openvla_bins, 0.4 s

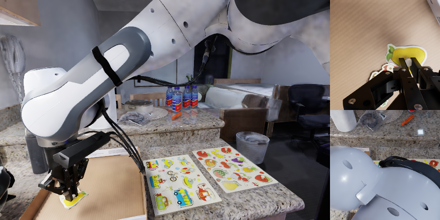R -268 240 457, 1 97 26, -35 25 -90, 12. Camera 413, 0 -97 -25

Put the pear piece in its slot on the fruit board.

128 128 128 127 128 129 0
